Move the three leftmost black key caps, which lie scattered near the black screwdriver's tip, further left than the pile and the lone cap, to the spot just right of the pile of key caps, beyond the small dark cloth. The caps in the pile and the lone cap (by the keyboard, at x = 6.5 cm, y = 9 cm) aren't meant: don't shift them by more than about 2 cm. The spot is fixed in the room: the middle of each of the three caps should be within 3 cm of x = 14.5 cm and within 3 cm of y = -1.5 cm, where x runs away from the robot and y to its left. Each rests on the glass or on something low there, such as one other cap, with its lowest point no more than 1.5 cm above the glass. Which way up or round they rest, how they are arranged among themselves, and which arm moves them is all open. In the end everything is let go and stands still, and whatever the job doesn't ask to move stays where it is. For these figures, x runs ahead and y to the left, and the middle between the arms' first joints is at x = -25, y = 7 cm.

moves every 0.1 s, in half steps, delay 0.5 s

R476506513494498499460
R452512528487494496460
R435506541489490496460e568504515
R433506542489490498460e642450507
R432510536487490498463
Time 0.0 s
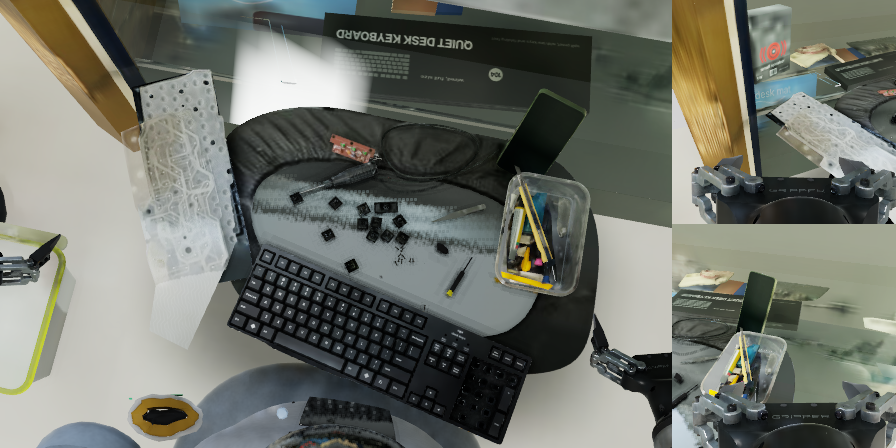C577 R596768286496560580600497508104e559727145 L400770319543559568585500447104e407741187

R430518528485490495476
R428520528485490497490
R429518530485488497500e655446622
R435514531487490496500e629462640
R433512532489490496500
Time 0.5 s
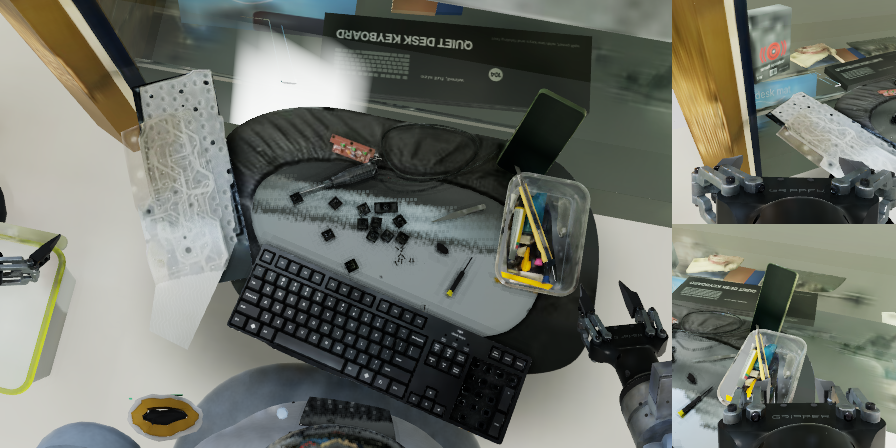C577 R585771294494567574599496511042e579724150 L400770319543559568585500447104e407741187

R435512531487490496500
R435510531487490496500e556502650
R439510532489492494500e537506648
R437510533489492494500
R435510531489492496500
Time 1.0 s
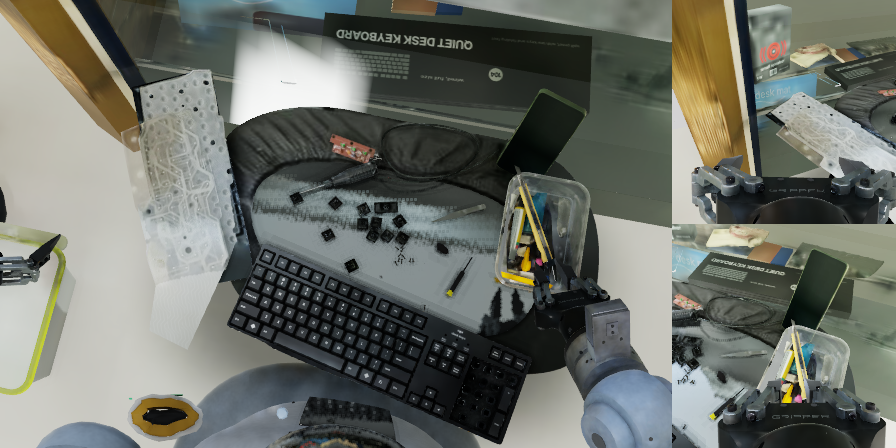C577 R568776302492577564598495518025e620709176 L400770319543559568585500447104e407741187

R434510529491492496500
R436510525489492496500
R433512521489492496500e475514619
R437512521489492494500
R436514515487492496500
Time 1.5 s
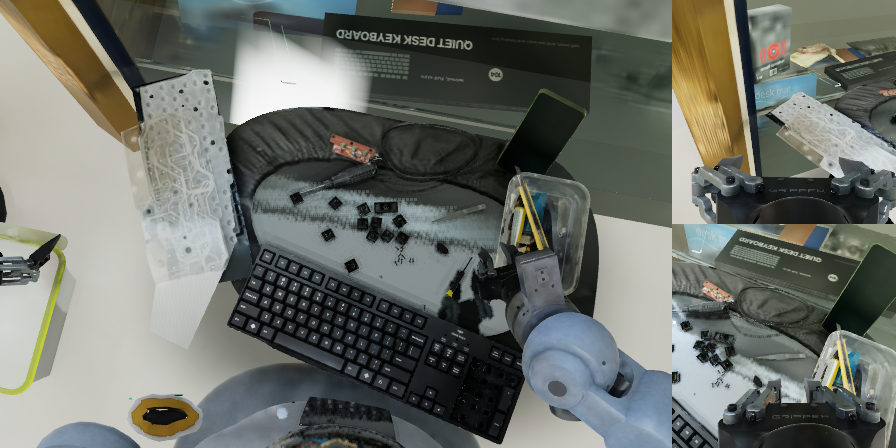C577 R551780308490585552597496525025e629713212 L400770319543559568585500447104e407741187

R436514515489494496500
R437518510489494494500e451506593
R432518507487492496500e451494593
R439518512487494496500
R439522510487494496500
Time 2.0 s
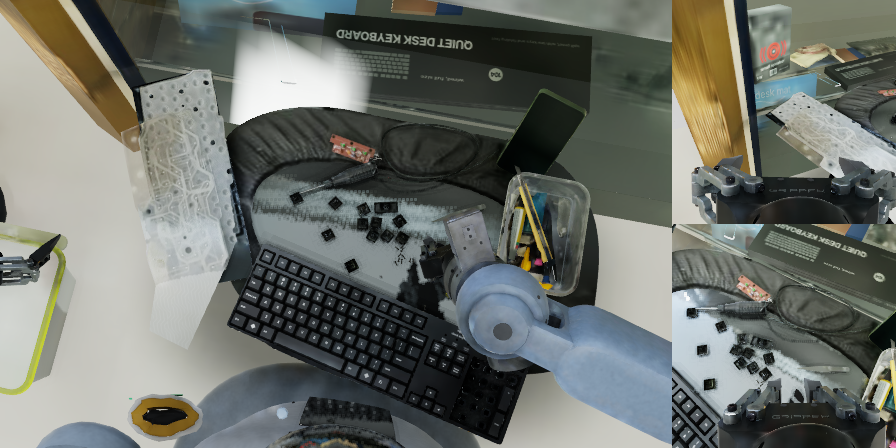C577 R533783312489590541594496533025e622719241 L400770319543559568585500447104e407741187

R438524508489494494500e442488579
R443530509489494494500e444476576
R452530514489494496500
R463530509489498496500
R471524506491498496500e466474543
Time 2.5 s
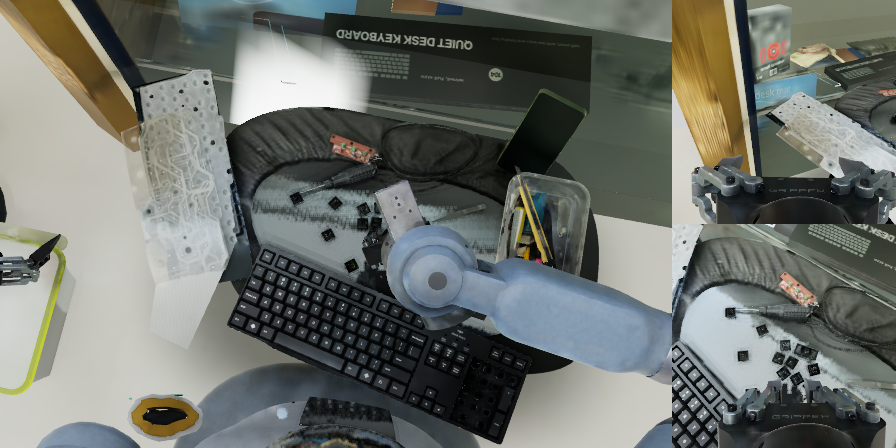C577 R515787314490595529592498539025e609722263 L400770319543559568585500447104e407741187

R483516505e481458540
R494514511499498496500
R493520505496498499500
R492520502e487468525
R496516503496498499500e488456531
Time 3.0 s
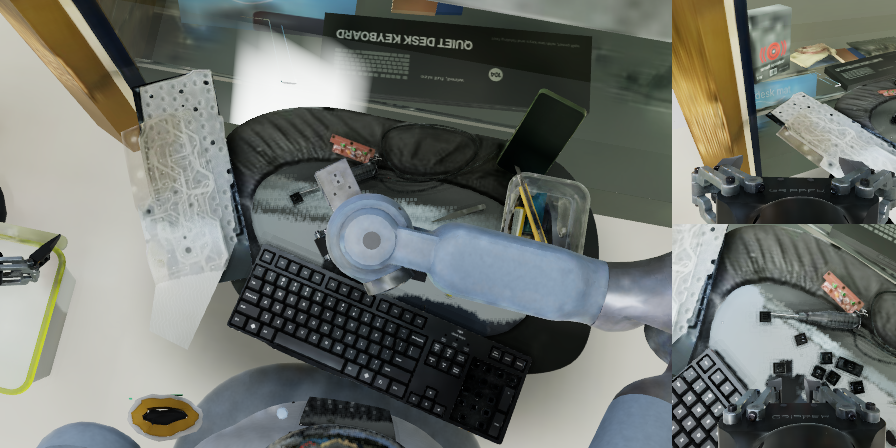C577 R501794315491598519590500544025e596720278 L400770319543559568585500447104e407741187

R499510506
R497512505497500496500
R496514501e485464525
R496512503498498498500e485452529
R504506509
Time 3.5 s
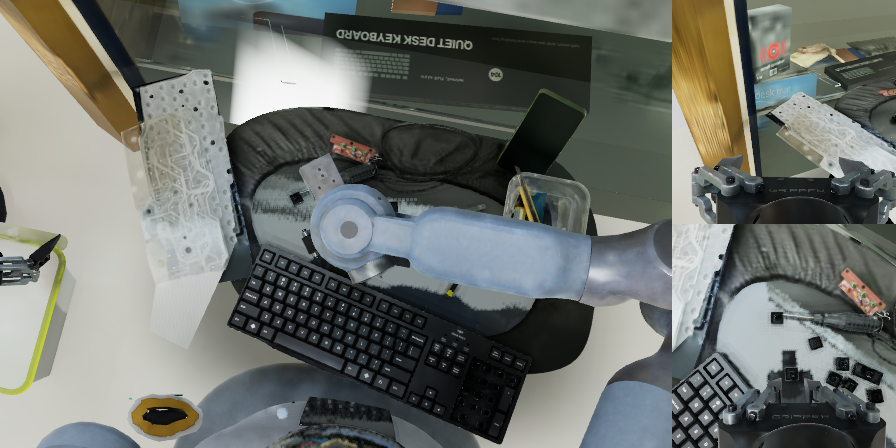C577 R498798315491598515589501545025e592713285 L400770319543559568585500447104e407741187

R501504504
Re495486507
Re497486507
R503500504
hold
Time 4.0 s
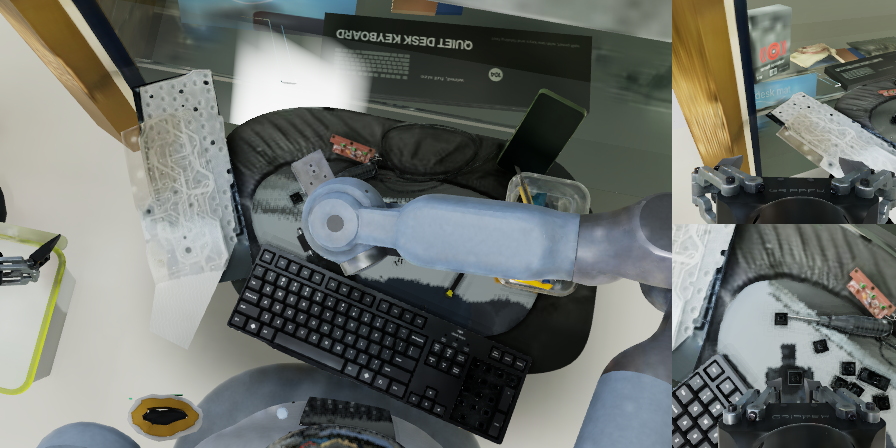C577 R496801316492599513588501547025e589706290 L400770319543559568585500447104e407741187

hold
R502508502
R504512501
R504514499e494476511
R504514499e491470514
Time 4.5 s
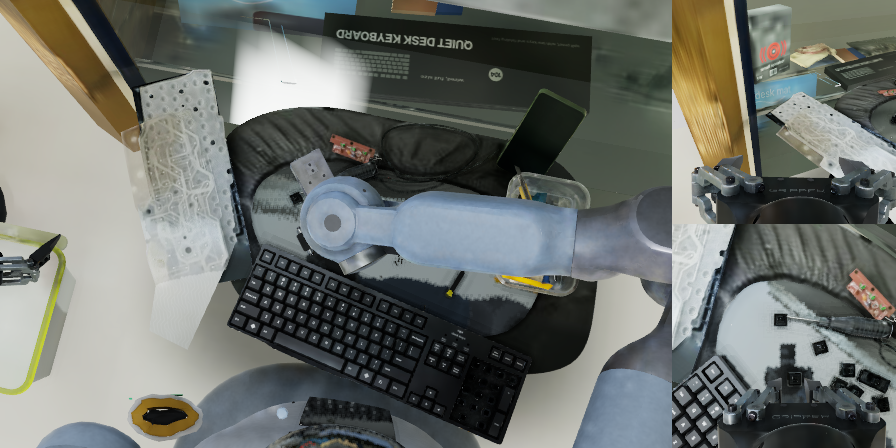C577 R496801316493599513588500547025e588704291 L400770319543559568585500447104e407741187

R507510505
R505510503
R502506502
R500504500e495488505
Re495488505
hold
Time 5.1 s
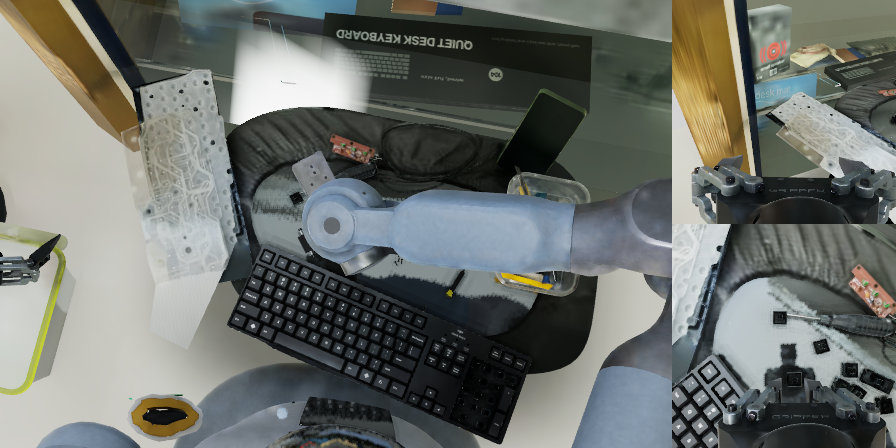C577 R497804316493599512588501547025e587701292 L400770319543559568585500447104e407741187

hold
hold
R500500500500500500481
R500500500500500500481
R500500500500500500489
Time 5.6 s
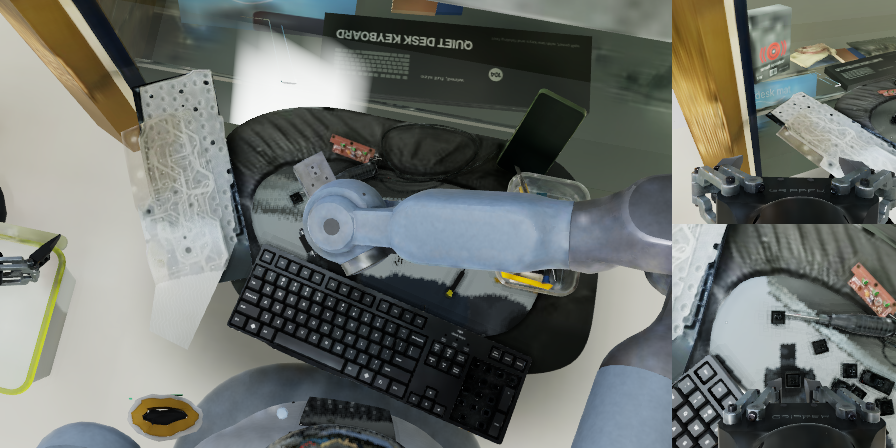C577 R497805316493599513588501547025e587699293 L400770319543559568585500447104e407741187

hold
hold
hold
R500472500
R500444500
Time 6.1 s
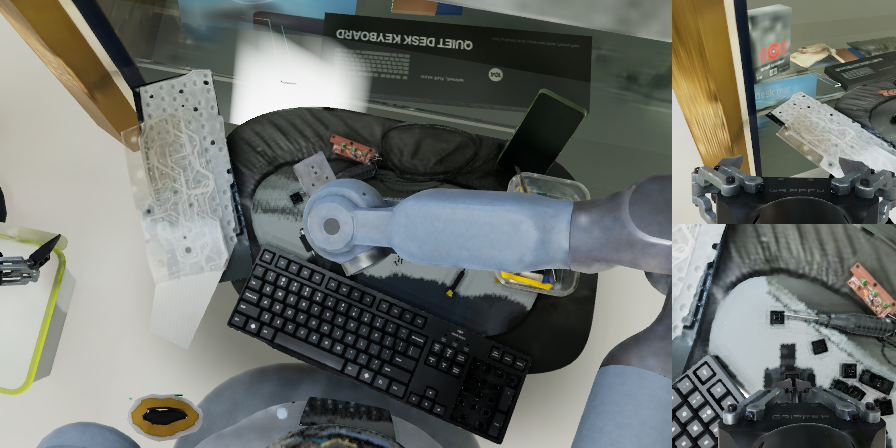C577 R497805317493599513588500547005e587699293 L400770319543559568585500447104e407741187

R497456505
R498484502
hold
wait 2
R527500505
R551500510
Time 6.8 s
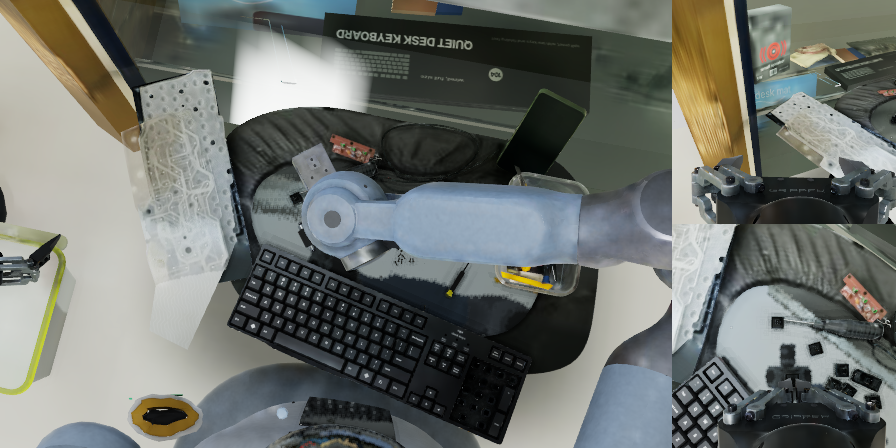C577 R497798317493599513588500547005e588695293 L400770319543559568585500447104e407741187

R567500517
R566500516e543456481
R564500516e534448485
R567498519
R571500517500502498500
R566500516
R556506515e520458486
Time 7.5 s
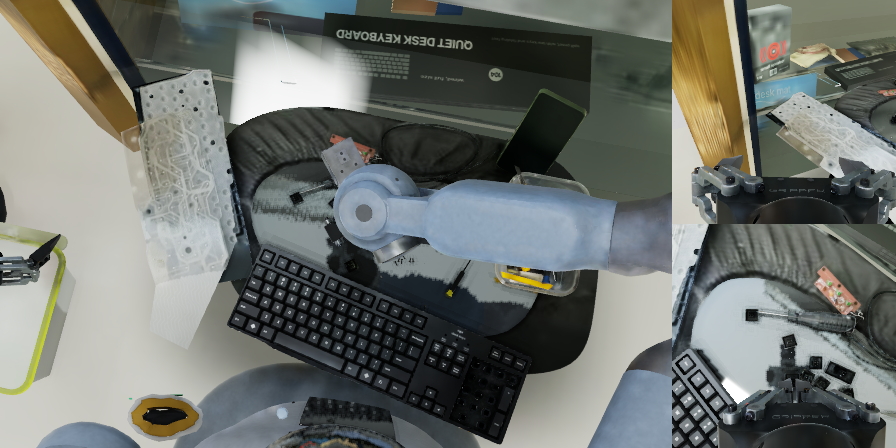C577 R507798319492599512588501547005e596693289 L400770319543559568585500447104e407741187

R547512513e509454494
R546512515
R537510511
R530508508e498468500
R520506506e488456511
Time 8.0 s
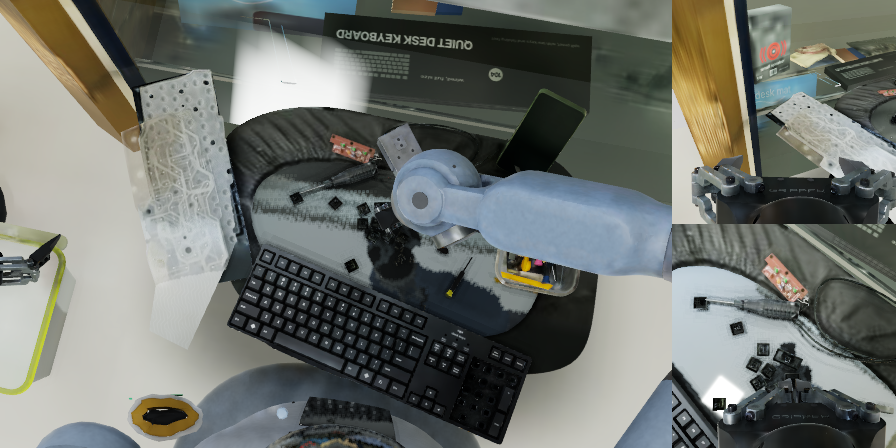C577 R523798323493599512589501546005e605685284 L400770319543559568585500447104e407741187

R512508508
R505512503
R502514502e482480514
R502514502e475472517
R507512505
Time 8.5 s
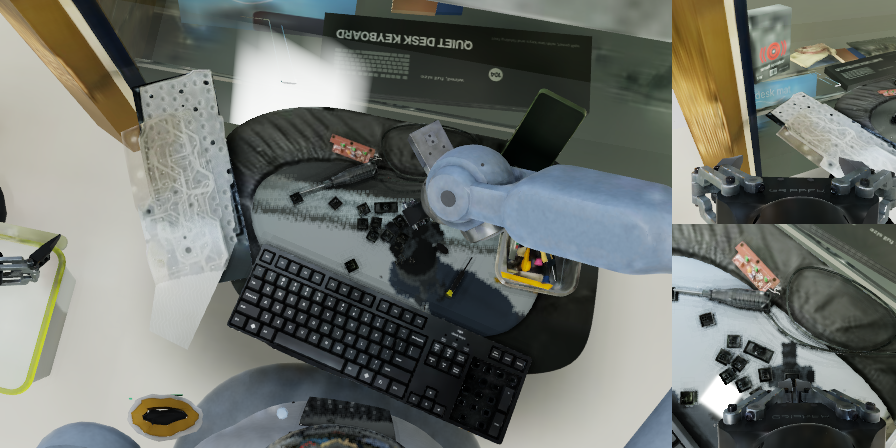C577 R532801325493599512589501546005e606677283 L400770319543559568585500447104e407741187

R507512505
R503510504e482484512
R500506502e484482511
R505502503
hold
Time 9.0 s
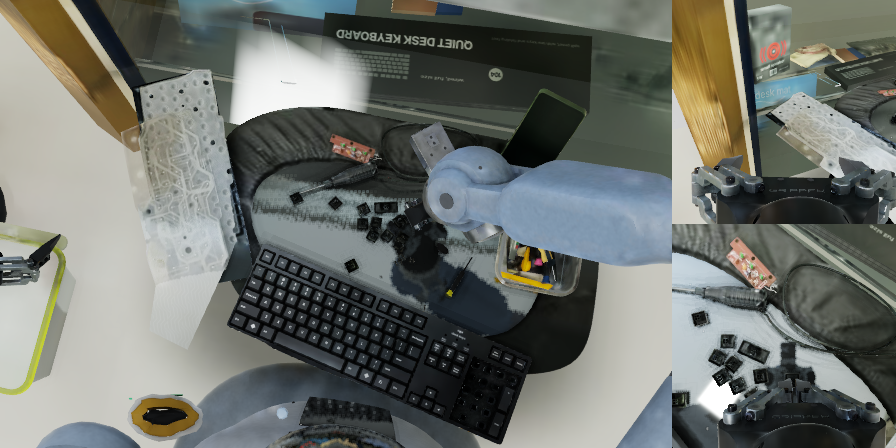C577 R533803325493599512589501546005e602672286 L400770319543559568585500447104e407741187

hold
hold
R502498502500502500511
R502496502500502500511
R494478503500500500508
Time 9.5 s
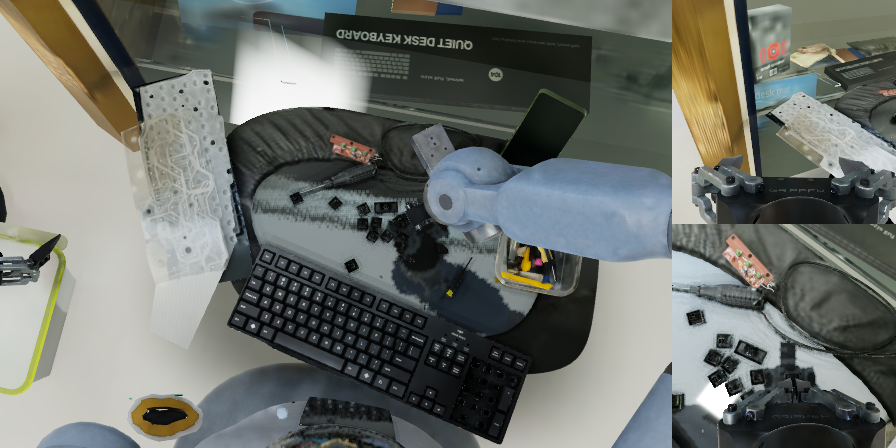C577 R533805325493599512589500546005e600670287 L400770319543559568585500447104e407741187

R484460503e483454505
R454466505e461462520
R434482507
R425492504
R453494507
R452498505
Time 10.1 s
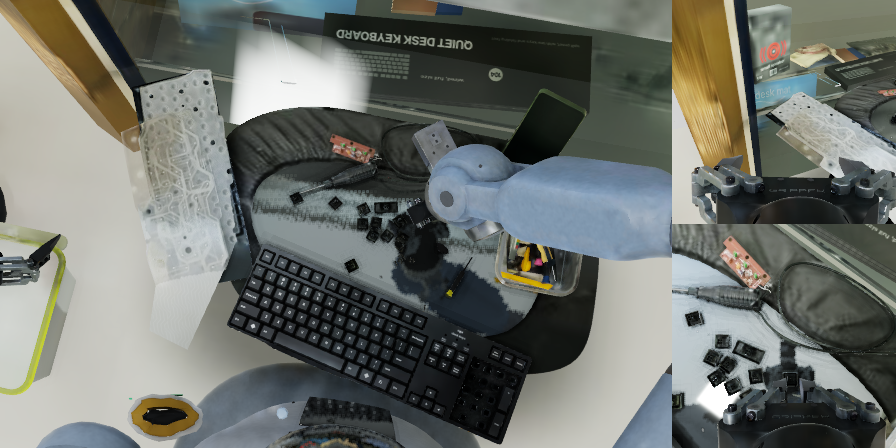C577 R533802326493599512589501545015e599669288 L400770319543559568585500447104e407741187

R438500508
R418498508
R451498508
R453498507e482528512
R438498508e474540513
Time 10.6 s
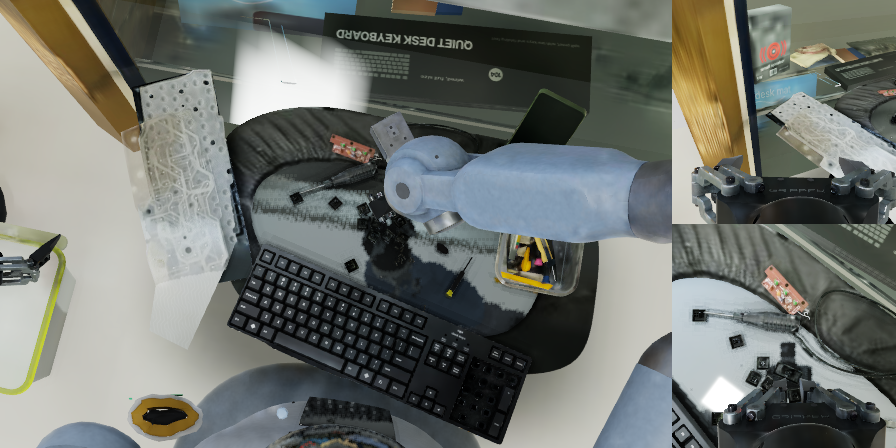C577 R520799327494599512589500546015e589665293 L400770319543559568585500447104e407741187

R417498504
R448498504
R456504507e485538507
R454508507e483550507
R445508501
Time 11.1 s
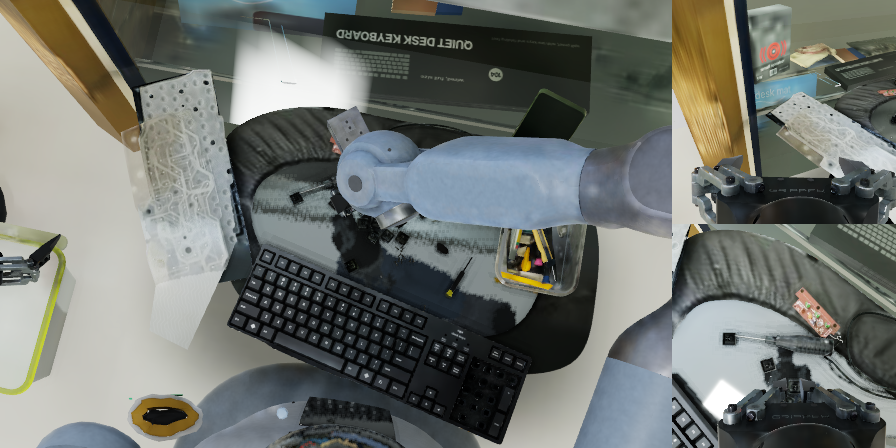C577 R506799328494599512589500545015e580670298 L400770319543559568585500447104e407741187

R458504504
R468504504e488534502
R474502503e498538498
R482508500
R490510502
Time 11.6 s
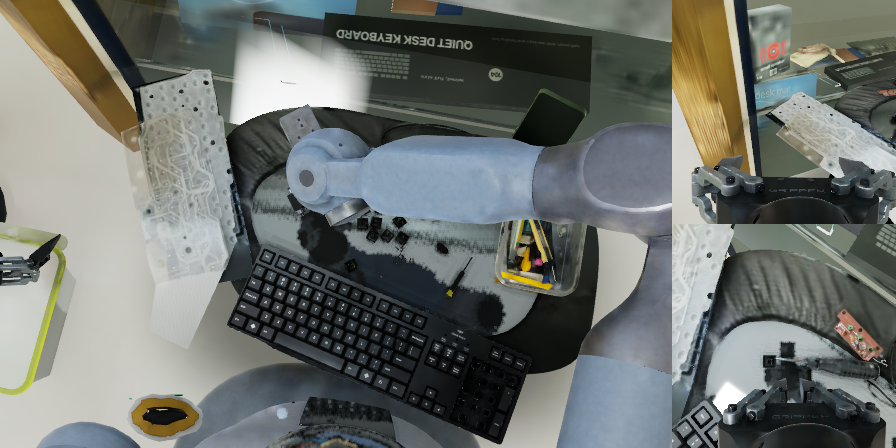C577 R492800329494599512589500546015e573679301 L400770319543559568585500447104e407741187

R492512500
R494512499e504526497
R496512499e505528495
R494510499
R494506503
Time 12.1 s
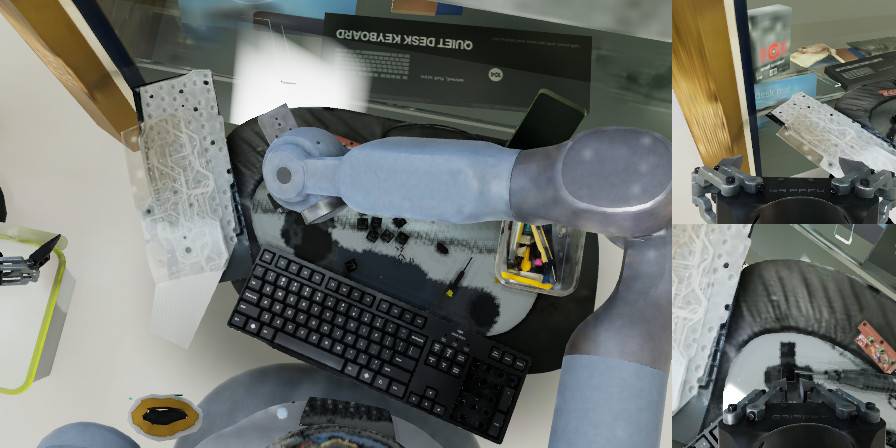C577 R486801330493599512589500546015e570685302 L400770319543559568585500447104e407741187

R496502501
R496500499
R496500499
R496500499
R496498499
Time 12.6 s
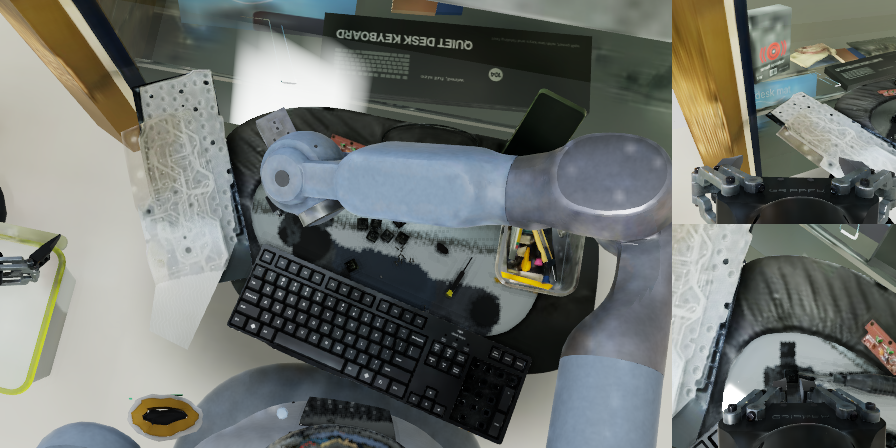C577 R486804330494599512589500545015e569689301 L400770319543559568585500447104e407741187

R496498499
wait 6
R500500500500498500491
R500500500500498500491
R500500500500500500495
hold
hold
hold
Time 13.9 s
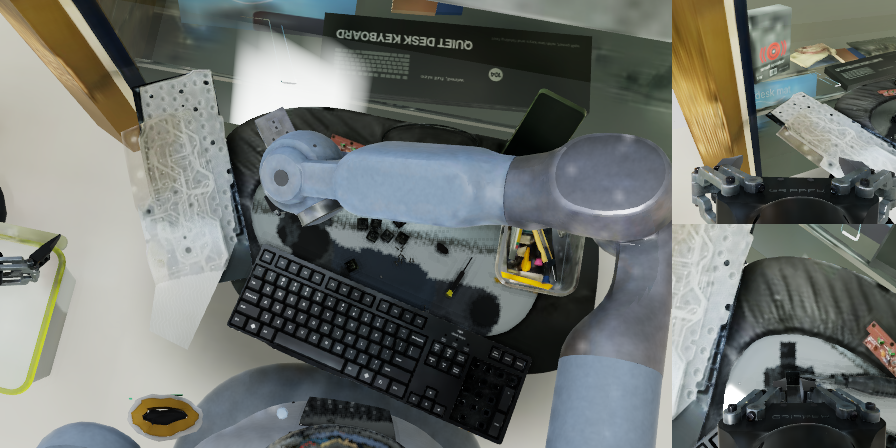C577 R485805330493599512589500546013e569690301 L400770319543559568585500447104e407741187

R495500497
R489500494
R489472494
R493444497
R496456503e518492497
R500486502e513510495
R501504496
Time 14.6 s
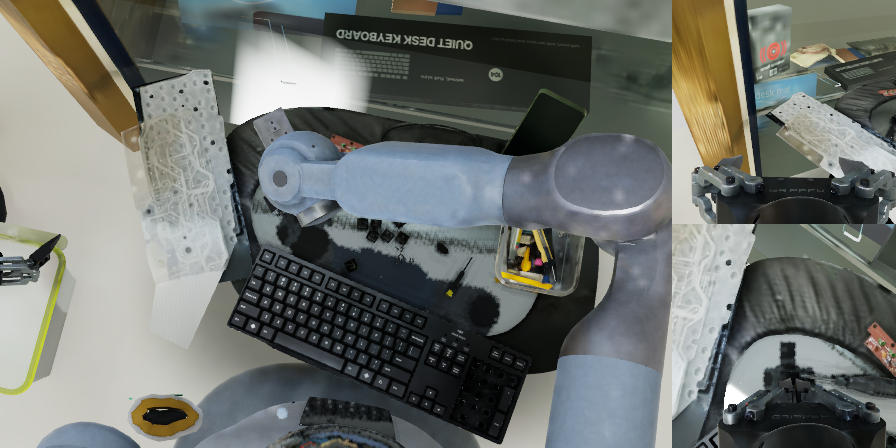C577 R485805330493599512589500546005e569690301 L400770319543559568585500447104e407741187

hold
hold
hold
R529500492
R558500484500496500500
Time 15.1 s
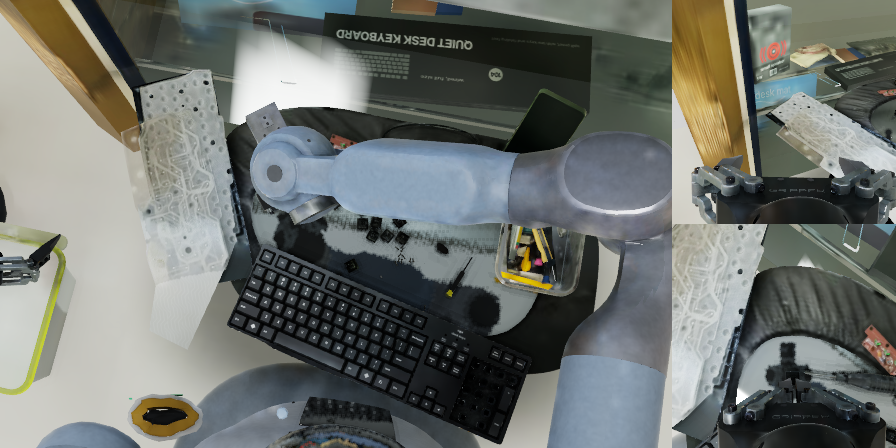C577 R483798329493599512589500546005e571688301 L400770319543559568585500447104e407741187

R572500482
R569500476500496500500
R569500476500494500500
R545500481
R544500483
R557500481500496500500e541464480
R575502479500496500500e548452474
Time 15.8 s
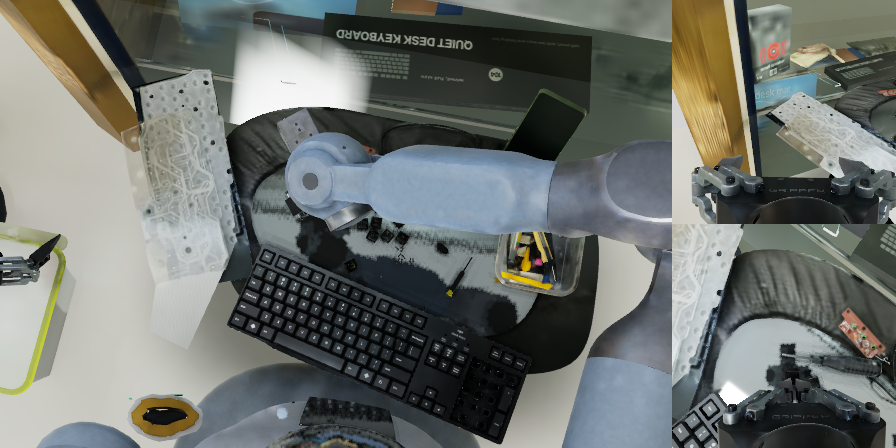C577 R494798327493599512588500548005e580686298 L400770319543559568585500447104e407741187

R546498487
R546500485500496498500
R557500481e534464477
R575502479500496498500e541454470
R548498486
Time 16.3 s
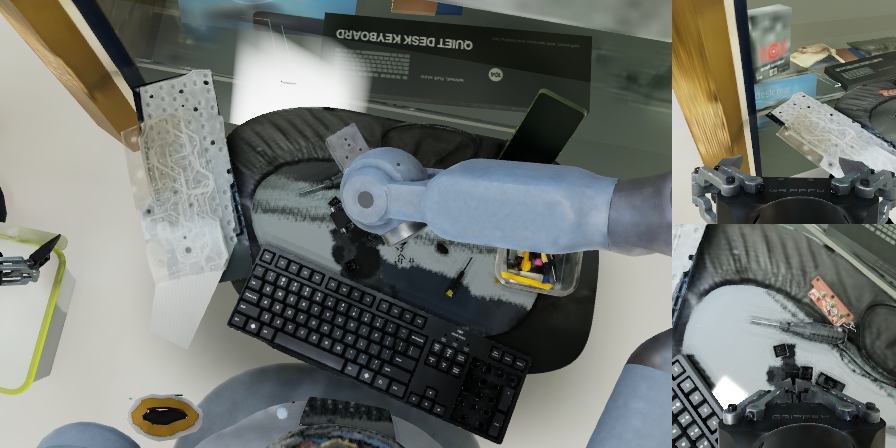C577 R509798323492599512586501551005e592682293 L400770319543559568585500447104e407741187

R542506486
R544510485498498500500e515470485
R550514484498498500500e510460488
R539508492
R533508490
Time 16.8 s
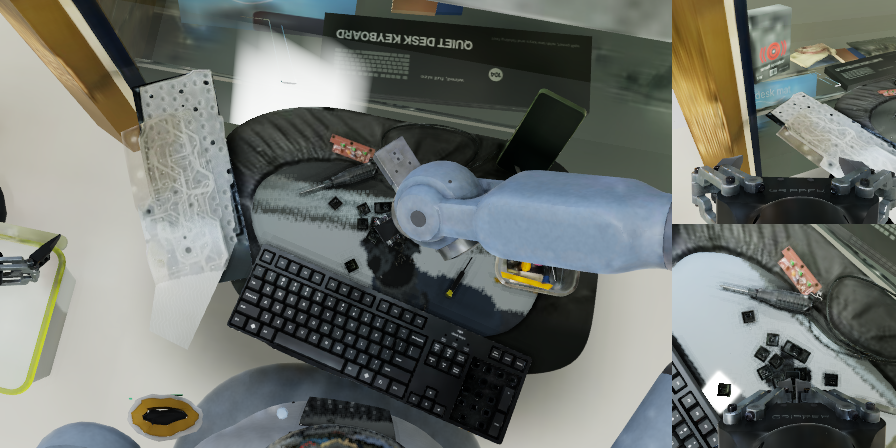C577 R523798319492599512584500554005e601673287 L400770319543559568585500447104e407741187

R519504492e492474502
R509508496500498500500e478470512
R506512499
R508516498
R504514501
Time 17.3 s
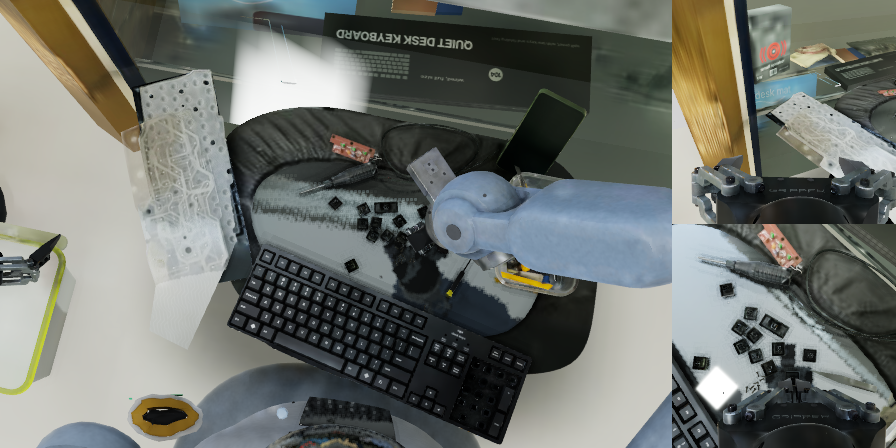C577 R533800316491599512583501555005e605668283 L400770319543559568585500447104e407741187

R504514499500498500500e476484515
R504514499e473480518
R511512504
R507506503
R504504501
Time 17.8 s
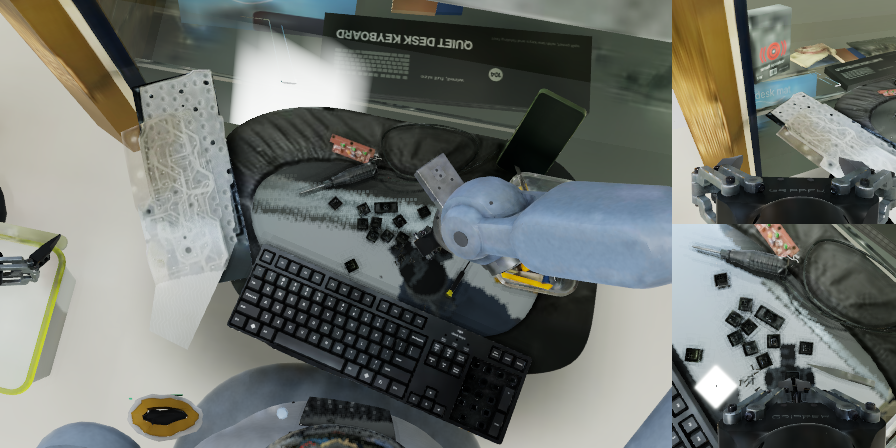C577 R535802315491599512583501556005e603665284 L400770319543559568585500447104e407741187

R504504499
R504504499
R504504499
R504504499
R504504499
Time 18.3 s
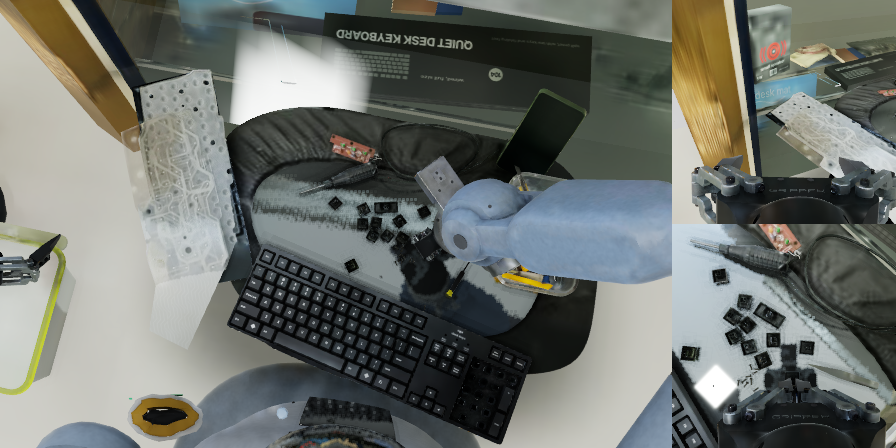C577 R535805315491599512582501557005e600663286 L400770319543559568585500447104e407741187

R504502499
R504502499
R504504499
R504504499
R504502499
R504502499
R504500499500500498520
R504498499500500498520
R494478503500500500514
R487460507e482458502
R458466516500496500500e461466518
R440484524500492500500
R432490530500492500500
R457494521
R455496521502496502500
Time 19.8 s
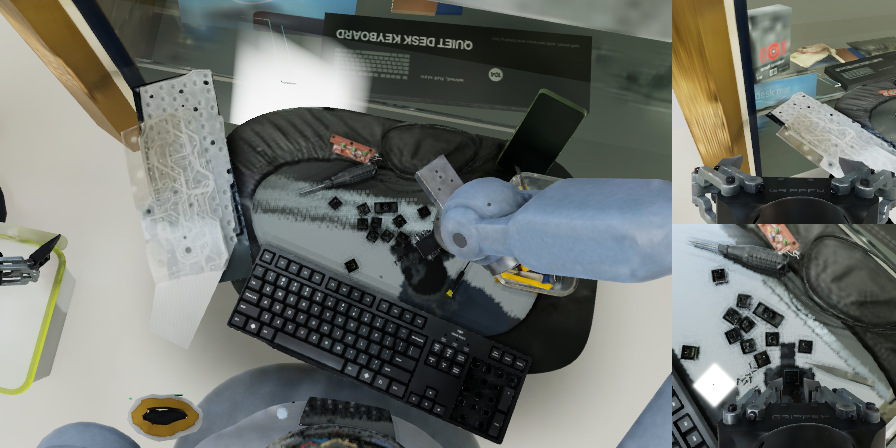C577 R535802315491599511582501557023e599662287 L400770319543559568585500447104e407741187

R445500523500496500500
R430498528500494500500
R454498525
R459502520502496500500
R457506519500496500500
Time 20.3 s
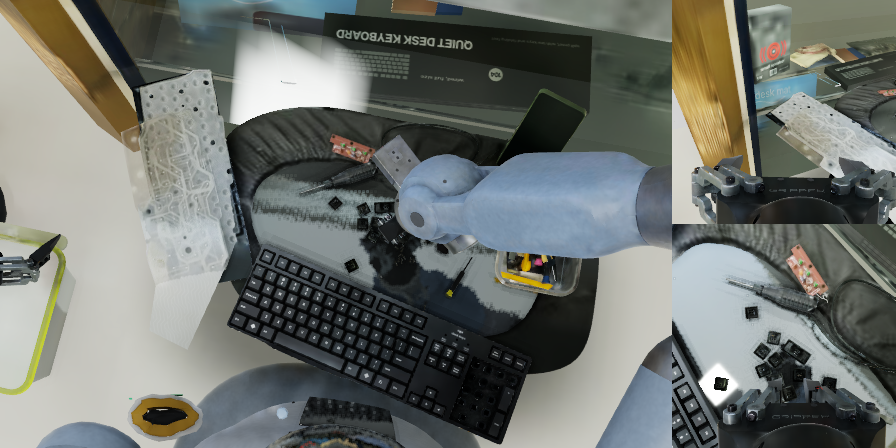C577 R522799320491599511579501561024e588659293 L400770319543559568585500447104e407741187

R452506517500496502500
R467506519500498502500e485524509
R472504514500496500500e489524508
R476502511
R483506507
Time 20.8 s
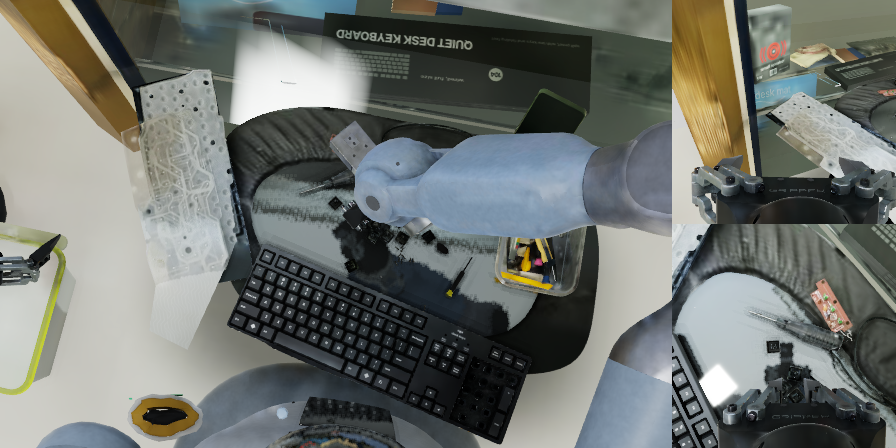C577 R509799325491599511576500565024e578662297 L400770319543559568585500447104e407741187

R494510503500498500500
R498512502
R498512502
R498512502500498500500
R498512502
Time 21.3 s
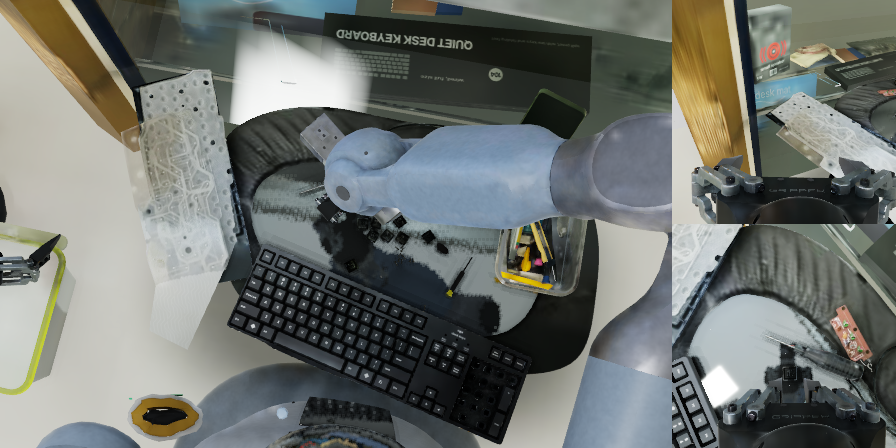C577 R501801328490599511574500567024e573666300 L400770319543559568585500447104e407741187

R498510502
R498504502
Re508508498
Re508508498
hold
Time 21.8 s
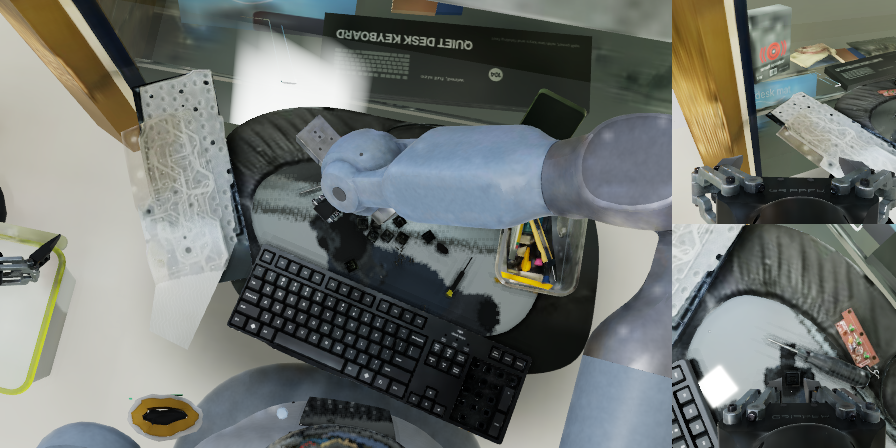C577 R500804328490599510573500568024e572668301 L400770319543559568585500447104e407741187

hold
hold
hold
hold
hold
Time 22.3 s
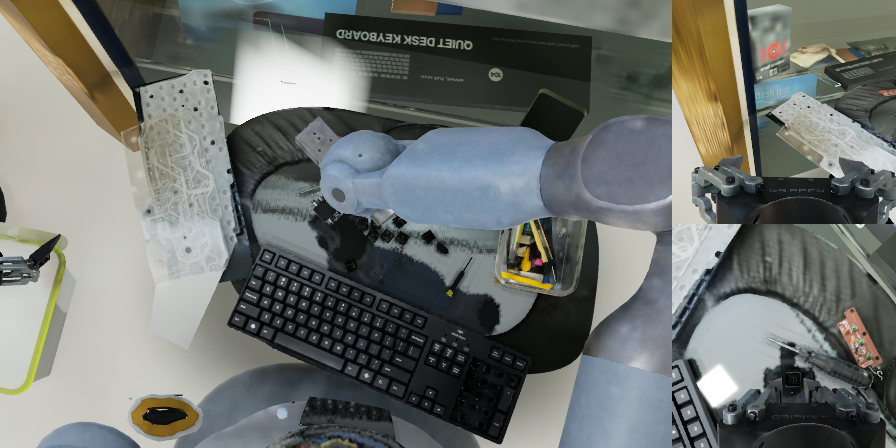C577 R500805328490599510573500568024e572670301 L400770319543559568585500447104e407741187

R500500500500498500482
R500500500500498500482
R500500500500500500490
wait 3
R500472498
R500444498
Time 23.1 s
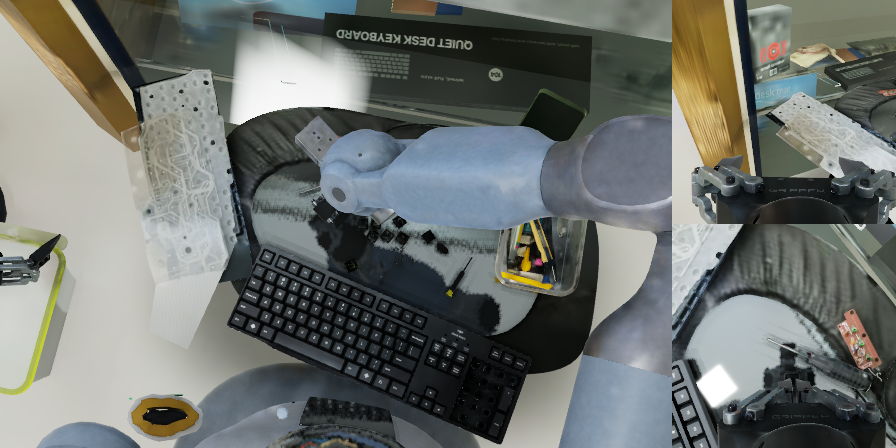C577 R500805329490599510572500569005e573670301 L400770319543559568585500447104e407741187

R496458501
R498488498
R500502492
R501502494
R501502494
R501502496
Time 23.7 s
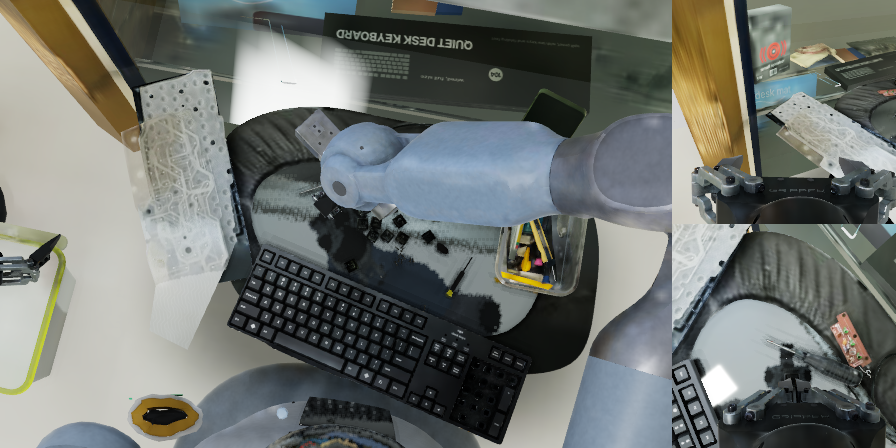C577 R500798329490599511573500568005e574666300 L400770319543559568585500447104e407741187

R501502496
R501502496
R501502496
R501502496
R501502496
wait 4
R521500494
R544500487
R562498484
R565498479
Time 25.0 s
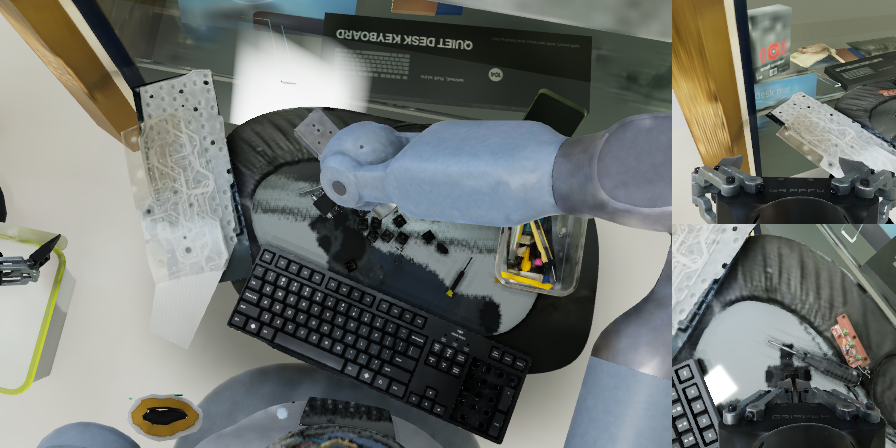C577 R500798329490599511573500569005e575665299 L400770319543559568585500447104e407741187

R552498484
R551498482
R558496483e526466479
R554500485e515462483
R543506490
R537512491
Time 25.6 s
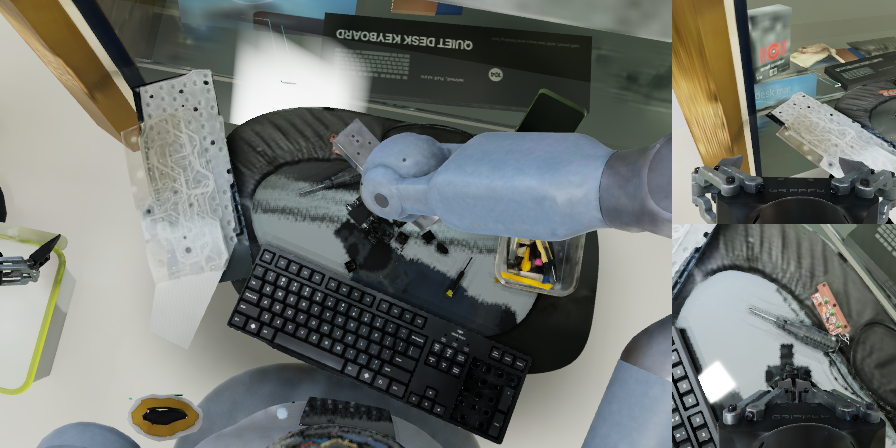C577 R513798325490599510573500569005e584663295 L400770319543559568585500447104e407741187

R533514490
R525512493e494484499
R519510494e486480503
R514504499
R504506501
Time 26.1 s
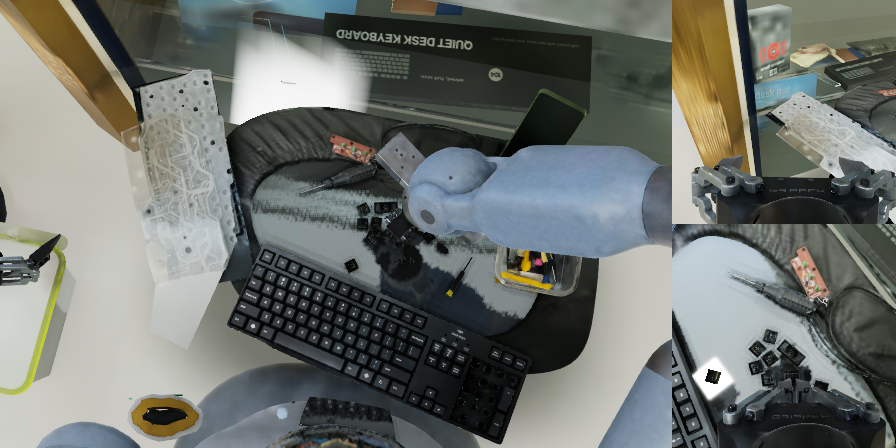C577 R525799321490599510573500569005e590658291 L400770319543559568585500447104e407741187

R498510502
R500512502
R501512506e485498507
R501512506e485498507
R503510506
